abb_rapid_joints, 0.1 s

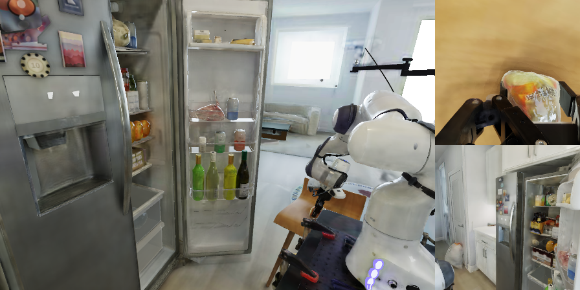R joints -71 76 3 -79 27 156 76, 270 -599 607, 26 4 -97, 14 -99 -1, 58. Camera 71 630 1334, 56 -78 -30, -81 -59 3
MoveAbsJ [-71.3,75.8,3.2,-78.9,26.5,156.0,75.7], vmax, fine, tool0;
g_MoveTo 58.0;

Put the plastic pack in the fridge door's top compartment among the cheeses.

MoveAbsJ [-70.8,61.2,3.5,-93.8,24.2,159.0,70.6], vmax, fine, tool0;
g_MoveTo 18.1;
